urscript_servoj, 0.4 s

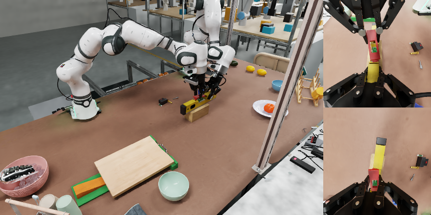R joints 34 42 22 -79 -12 122 136, 468 57 164, -1 7 -100, -98 -18 0, 32. L joints -27 17 -8 -130 -66 153 114, 460 153 117, 2 -56 -83, -100 -1 -2, 33. Camera 1270 -850 857, -67 51 -55, 61 79 -1
servoj([0.5944, 0.7254, 0.3764, -1.3724, -0.2166, 2.1237, 2.3819]) # right
rq_move(164) # right
servoj([-0.4704, 0.2938, -0.1358, -2.2682, -1.1489, 2.6690, 1.9911]) # left
rq_move(160) # left

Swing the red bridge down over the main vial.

servoj([0.6038, 0.7755, 0.3717, -1.3068, -0.2168, 2.1244, 2.3927]) # right
rq_move(254) # right
rq_move(255) # left
